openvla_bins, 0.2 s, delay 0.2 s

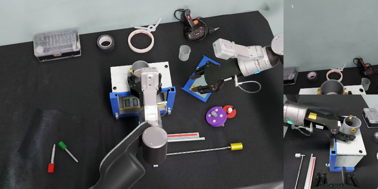R 151 -32 1004, -84 30 46, -10 -91 41, 30. L -3 -59 1040, -10 -76 64, 99 -9 4, 54. Camera 1110, 0 -41 -91

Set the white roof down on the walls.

128 128 128 128 128 128 108 128 128 128 128 128 128 158
